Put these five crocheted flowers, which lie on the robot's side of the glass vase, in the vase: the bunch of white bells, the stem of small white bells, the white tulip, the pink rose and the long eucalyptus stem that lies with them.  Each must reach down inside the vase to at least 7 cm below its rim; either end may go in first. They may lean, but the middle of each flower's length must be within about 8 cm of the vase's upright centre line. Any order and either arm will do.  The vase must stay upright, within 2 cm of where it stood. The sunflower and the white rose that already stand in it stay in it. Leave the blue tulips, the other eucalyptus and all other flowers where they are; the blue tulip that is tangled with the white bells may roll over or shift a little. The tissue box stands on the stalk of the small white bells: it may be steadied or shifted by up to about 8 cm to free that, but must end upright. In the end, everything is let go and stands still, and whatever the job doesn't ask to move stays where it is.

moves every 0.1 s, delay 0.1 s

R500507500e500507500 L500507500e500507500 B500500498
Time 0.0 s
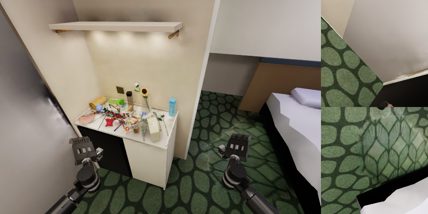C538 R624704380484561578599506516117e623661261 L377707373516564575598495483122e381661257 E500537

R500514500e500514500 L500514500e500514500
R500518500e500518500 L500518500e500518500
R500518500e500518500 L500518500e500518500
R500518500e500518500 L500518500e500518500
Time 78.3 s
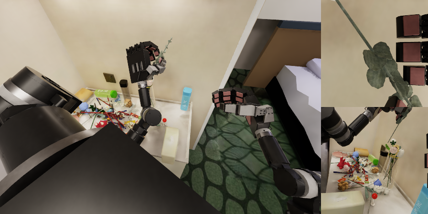C549 R566601342441446560502573568083e600642211 L500580411571441539553508415025e451646297 E539549

L502486528507480492500e531486557
L501489528507480492500e528482562
L501490524507484494500
L501491519506487496500
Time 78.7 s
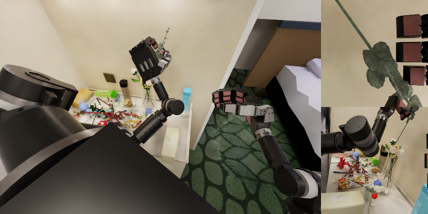C549 R566601342441446560502573568083e600642210 L500576423550430550576508435025e464639317 E539549

L501494513503491497500
L501495508502495498500
L500498504501497499500
L501498501
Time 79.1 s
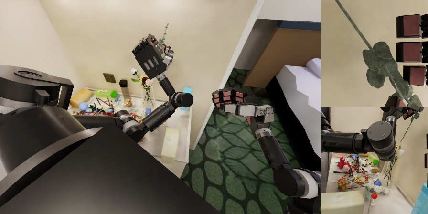C549 R566601342441446560502573568083e600642211 L500574427543426552582508444025e470633326 E539549

Le497501504
Le497502504
hold
hold
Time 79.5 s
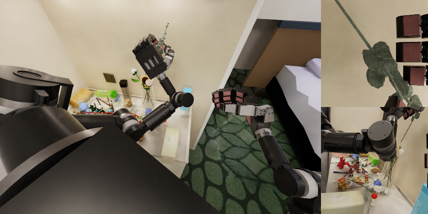C549 R566601342441446560502573568083e600642211 L500574427543426552582508444025e470633328 E539549

hold
Re498503500 L500503500e499503500
Re498505502 L500506500e499506500
Re499507503 L500507500e500509500
Re500508503 L500509500e500509500
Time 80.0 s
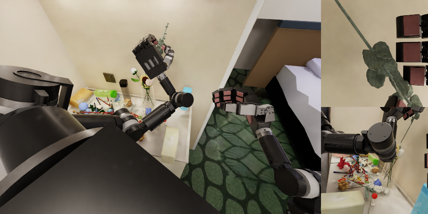C549 R566600342441446560502573568083e599642211 L500575427543426552582508444025e469634328 E539549

Re500507504 L500508500e501509499
Re500506502 L500507500e500507499
Re500504502 L500503501e500505500
Re500505502 L500503501e501506500
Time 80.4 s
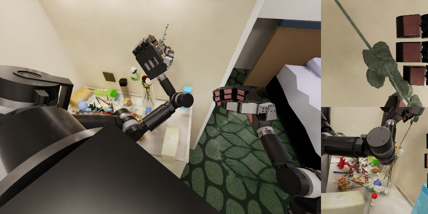C549 R562596344441446560502573568083e595639214 L496573429543426552582508443025e465631330 E539549

Re500504501 L500504500e500505499
Re500503501 L500503500e500504499
Re500504501 L500503500e500505499
Re500505502 L500503500e500506499
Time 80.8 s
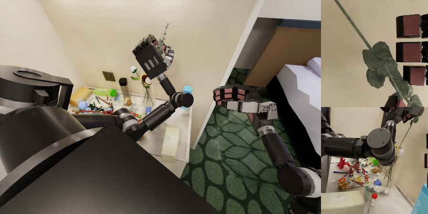C548 R563596344442446560502573568083e595640214 L498574429543426552582508443025e467632330 E539549

Re500505502 L500503500e501506499
Re500504501 L500504500e500505499
Re500503500 L500503500e500503500
Re500503501 L500503500e500504500
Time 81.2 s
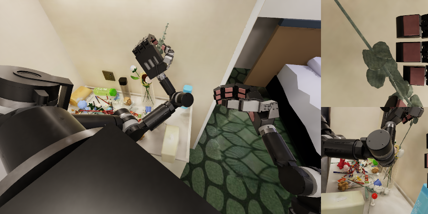C548 R563594344442446560502573568083e595639215 L498573429543426552582508443025e467632330 E539549

Re500504501 L500503500e500505499
Re501505502 L500503500e501506499
Re501505502 L500503500e501507499
Re500504501 L500505500e500505500
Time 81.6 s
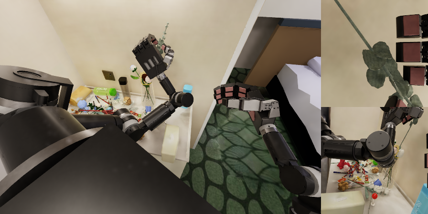C548 R564596343441446560502573568083e597642214 L499576428543426552582508443025e468635329 E539549

Re500503500 L500503500e500503500
Re500503501 L500502500e500504499
Re500504501 L500503500e500505499
Re500505502 L500504500e500506499
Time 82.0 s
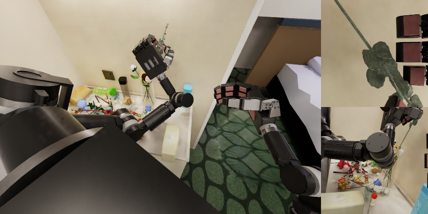C548 R564595343441446560502573568083e597641214 L499576428543426552582508443025e468635329 E539549

Re500504501 L500504500e500505500
Re500502500 Le500502500
Re501502500 Le500502499
Re501502500 Le501502499
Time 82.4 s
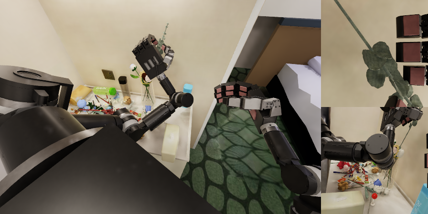C548 R564594343442446560502573568083e597641215 L499576428543426552582508443025e468634329 E539549

Re500503500 Le500502499
Re500503500 Le500502500
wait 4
L499497500
L497494499
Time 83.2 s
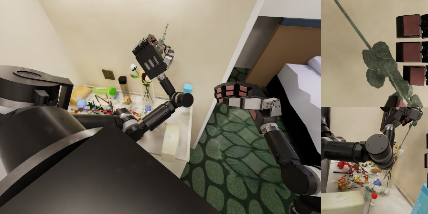C548 R564594343441446560502573568083e597641215 L499575428543426552582508443025e468634329 E539549

L489492499500497495500
L481490500500494492500
L474491501499492489500
L468494501499490486500
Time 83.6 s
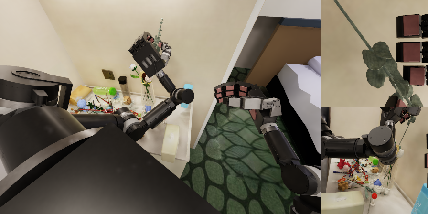C548 R564594343441446560502573568083e597641215 L491571427530423556587498450025e470631331 E539549

L467496501499491486500e505489516
L467497502499491486500e502491517
L467500503499491488500
L468504504498492489500
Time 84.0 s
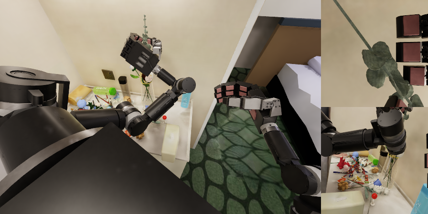C548 R564594343441446560502573568083e597641215 L476571428506420560591479463025e473627336 E539549

L469508503497493489500
L472510503497494491500
L480516502499496494500e494503507
L489519500499498496500e493505506
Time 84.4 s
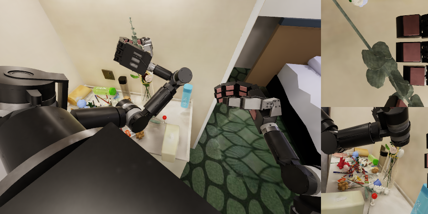C548 R564594343441446560502573568083e597641215 L464576429489422562590465472025e473625338 E539549

L495520500
L499522500500499499500
L500517500
L500510500
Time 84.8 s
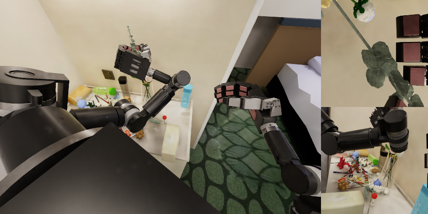C548 R564594343441446560502573568083e597641215 L463584429487423562589463474025e471627339 E539549

L500505500
hold
hold
hold
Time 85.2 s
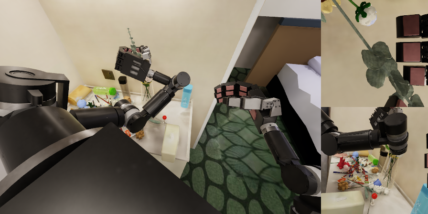C548 R564594343441446560502573568083e597641215 L463585429487423563589463474025e471627339 E539549

L500503500
L500505499
L501510499499499500500
L502514499
L502515499
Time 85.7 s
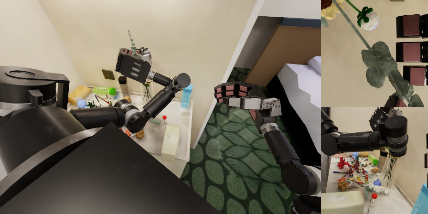C548 R564594343441446560502573568083e597641215 L463588429486423563589463475025e471627339 E539549

L502516499499500499500
L502517500
L502518500499499499500
L502519499499498498500
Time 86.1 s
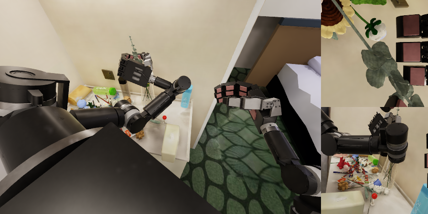C548 R564594343441446560502573568083e597641215 L464596428485424563589462476025e471627339 E539549

L502520499499498498500
L502521499499498498500e501496507
L502521499e501496508
L502518500499499499500
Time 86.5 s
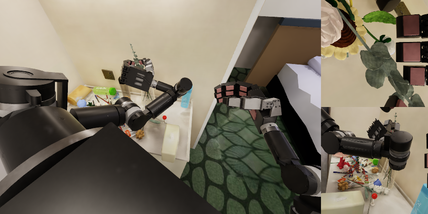C548 R564594343441446560502573568083e597641215 L465605428481425564588459478025e473624341 E539549

L501518499498498498500
L501513499
L501508500
L501504500
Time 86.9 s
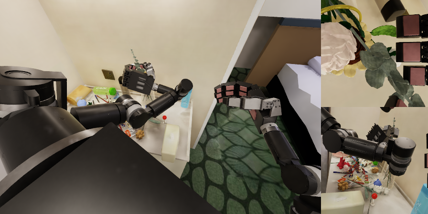C548 R564594343441446560502573568083e597641215 L465610428478427564588457480025e474623342 E539549

hold
hold
hold
L500501500500499500508
L500501500500499500508
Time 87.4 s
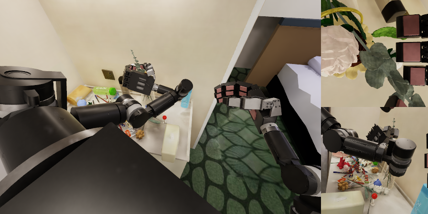C548 R564594343441446560502573568083e597641215 L465611428478427564588457481031e474622343 E539549

hold
hold
hold
hold
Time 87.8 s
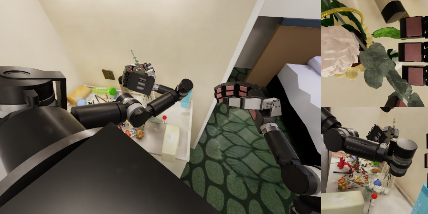C548 R564594343441446560502573568083e597641215 L465611428478427564588457481032e474621343 E539549

L500500500500500500508
L500500500500500500508
hold
hold
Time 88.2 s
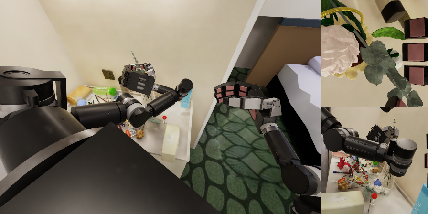C548 R564594343441446560502573568083e597641215 L465611428478427564588457481039e474621343 E539549

hold
hold
L500501500500500500516
L500501500500500500516
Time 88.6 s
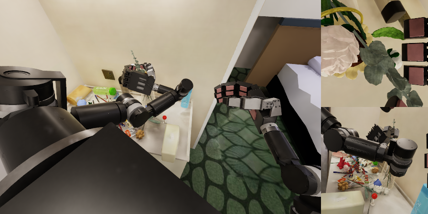C548 R564594343441446560502573568083e597641215 L465611428478427564588457481051e474621343 E539549

hold
hold
hold
hold
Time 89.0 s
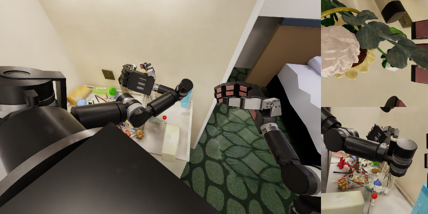C548 R564594343441446560502573568083e597641215 L465611428478427564588457481054e474621343 E539549

hold
L500500500500500500508
L500500500500500500508
hold
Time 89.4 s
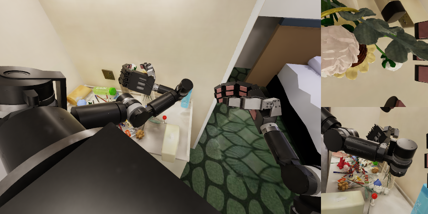C548 R564594343441446560502573568083e597641215 L465611428478427564588457481063e474621343 E539549

hold
hold
hold
L500500499
L499500497
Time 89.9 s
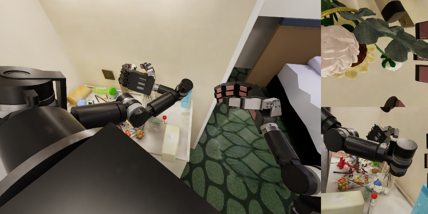C548 R564594343441446560502573568083e597641215 L465610427478427564588457481062e474623342 E539549

L499500490500502500500
L499499485
L497499480500503500500
L497498477500504500500
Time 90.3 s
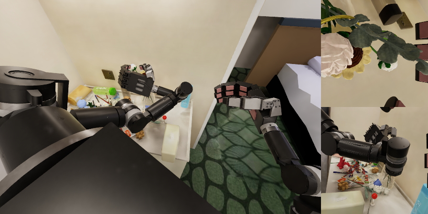C548 R564594343441446560502573568083e597641215 L465609422480427565588457479062e471629334 E539549

L497500472500507500500
L498501470500510500500
L498502467500513500500
L499502465500516500500e462532455
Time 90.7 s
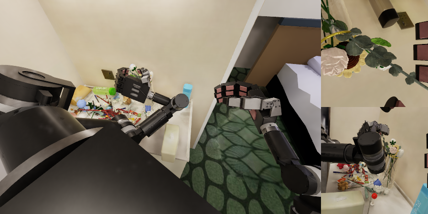C548 R564594343441446560502573568083e597641215 L464609409490427567584457466062e462641319 E539549

L499503473500513500500e466524470
L499502483501508500500
L499501492500504500500
L500501498
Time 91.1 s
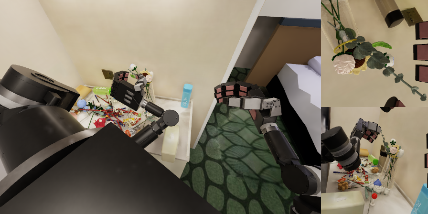C548 R564594343441446560502573568083e597641215 L463609401499427568578457455062e452648308 E539549

hold
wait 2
L500502495500502500500
L500503489500504500500
L500506482500508501500
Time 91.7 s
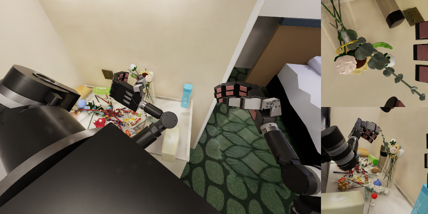C548 R564594343441446560502573568083e597641215 L463610399501427568577457452062e447650304 E539549

L501508477500512503500e463514479
L501512473501516506500e447516476
L503512472502520508500
L503515474501521511500
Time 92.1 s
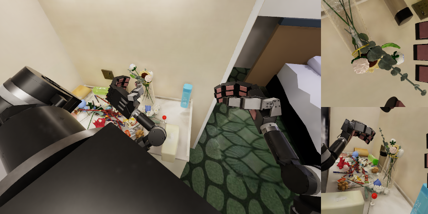C548 R564594343441446560502573568083e597641215 L465613388523426564566463434062e429654295 E539549

L503515477501521512500
L503514478501521512500
L503514478502521512500
L504514480502521512500
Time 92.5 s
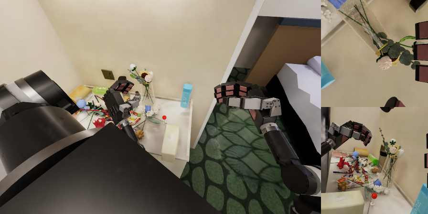C548 R564594343441446560502573568083e597641215 L467619378555432549546476415062e400654289 E539549

L504514482501521513500
L505515488502518515500
L506517493503516517500
L507517500504514519506
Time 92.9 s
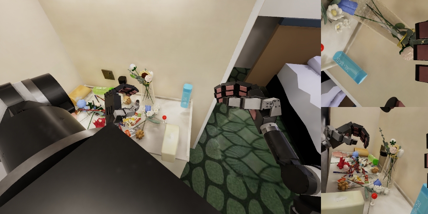C548 R564594343441446560502573568083e597641215 L470625372580446527523486404062e374648294 E539549

L508518506505513521506
L508518508505513521500
L508517509505512521500
L508517510505511521500
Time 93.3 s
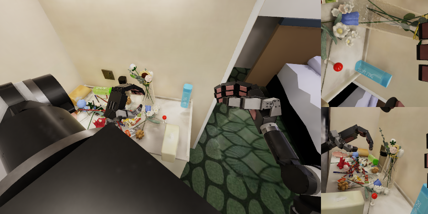C548 R564594343441446560502573568083e597641215 L474633375596474507506498400067e359639305 E539549

L508516510505511520500
L509517510505512521500
L509517510505512521500
L509516510505512521500e488483521
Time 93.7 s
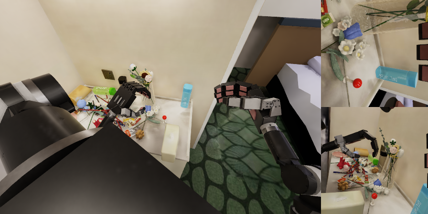C548 R564594343441446560502573568083e597641215 L478641379599507488487504401067e350631317 E539549

L509515510505511521500e492486519
L508515511505511520500
L509515510505512520500
L509515511505511520500
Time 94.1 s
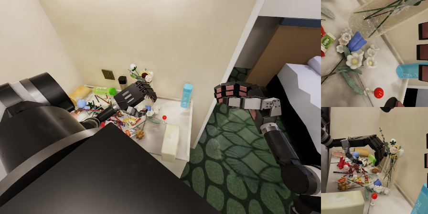C548 R564594343441446560502573568083e597641215 L482650383587540472468504405067e349628324 E539549

L510514511505511520500
L511515510505512520500
L509515511504511520500
L510515512505511520500e540522522
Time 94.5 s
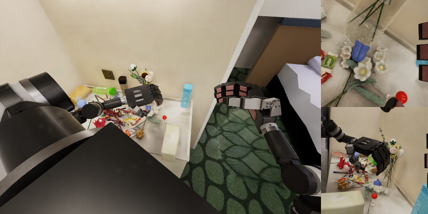C548 R564594343441446560502573568083e597641215 L486658386563567461450496413067e361636326 E539549

L511514512506511520500
L512514511505511520500
L512514512506511520500
L511511511505510518500
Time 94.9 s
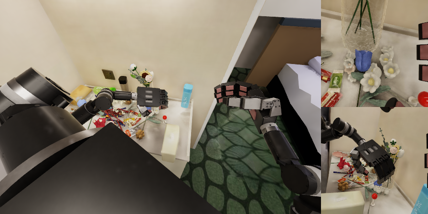C548 R564594343441446560502573568083e597641215 L491665390531586459439484422067e376640340 E539549

L510509508504509514500
L508507506503506510500
L505504504502504506500
L503501502501502503500
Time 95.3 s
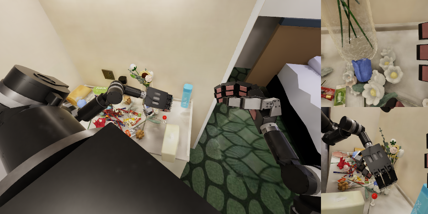C548 R564594343441446560502573568083e597641215 L493669393512591461434477428067e386640350 E539549

hold
hold
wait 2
L499504504
L498507507
